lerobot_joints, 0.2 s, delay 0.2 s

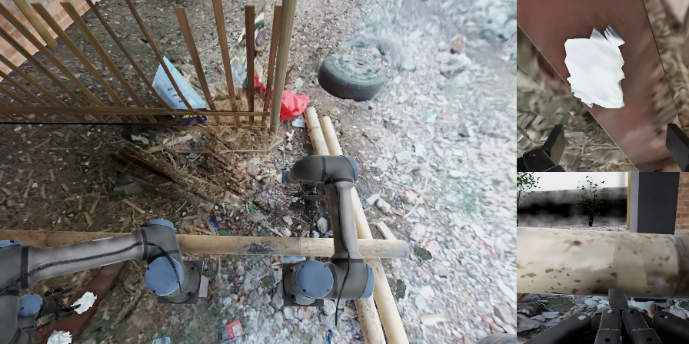R joints -90 -171 -76 -114 92 179, 309 -374 155, -100 3 1, 3 100 0, 1. L joints 25 -147 -95 -52 82 -19, -62 802 159, 30 -30 -90, 71 71 0, 88. Camera -81 -46 1445, 50 -1 -87, 2 -100 2
{"right_j1.pos": -89.8, "right_j2.pos": -170.9, "right_j3.pos": -75.6, "right_j4.pos": -113.8, "right_j5.pos": 91.9, "right_j6.pos": 178.8, "right_grip.pos": 1, "left_j1.pos": 24.6, "left_j2.pos": -146.6, "left_j3.pos": -94.7, "left_j4.pos": -52.3, "left_j5.pos": 81.5, "left_j6.pos": -19.2, "left_grip.pos": 100}

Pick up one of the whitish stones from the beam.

{"right_j1.pos": -89.7, "right_j2.pos": -174.7, "right_j3.pos": -77.3, "right_j4.pos": -108.3, "right_j5.pos": 92.0, "right_j6.pos": 178.8, "right_grip.pos": 0, "left_j1.pos": 27.4, "left_j2.pos": -152.0, "left_j3.pos": -91.7, "left_j4.pos": -49.8, "left_j5.pos": 81.6, "left_j6.pos": -20.4, "left_grip.pos": 100}
